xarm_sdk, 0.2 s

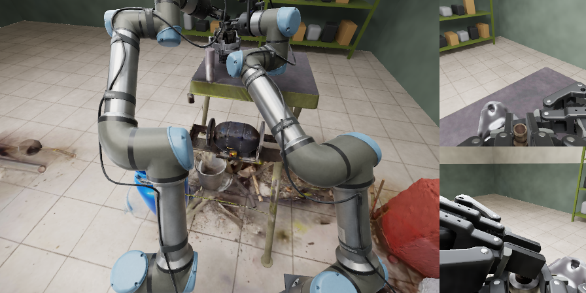R 804 94 1096, 70 68 -21, 70 -72 0, 31. L 805 93 1118, 66 -65 -39, -70 -71 1, 15. Camera -96 37 1331, 68 5 -73, 9 -100 2
right.set_servo_cartesian([803.7, 94.2, 1096.0, 178.7, -77.7, 45.5])
right.set_gripper_position(300)
left.set_servo_cartesian([804.7, 93.1, 1117.8, 179.1, -66.9, -43.6])
left.set_gripper_position(150)

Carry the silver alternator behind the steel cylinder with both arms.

right.set_servo_cartesian([804.1, 97.1, 1090.8, 178.7, -77.9, 45.6])
right.set_gripper_position(5)
left.set_servo_cartesian([805.2, 95.9, 1112.4, 179.4, -67.0, -43.8])
left.set_gripper_position(2)
